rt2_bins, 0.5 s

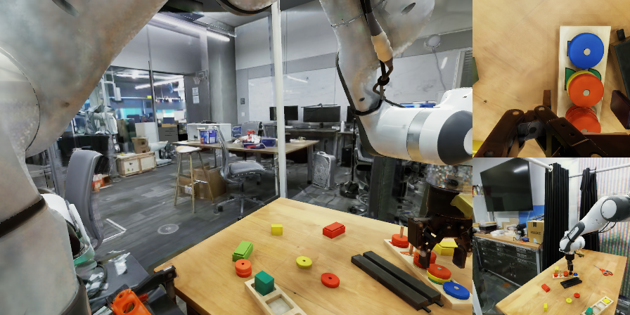R 640 -237 44, -1 0 -100, -73 68 0, 62. Camera 43 -293 366, 64 74 -20, 76 -65 -3

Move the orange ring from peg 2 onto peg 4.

0 128 128 124 128 128 128 68
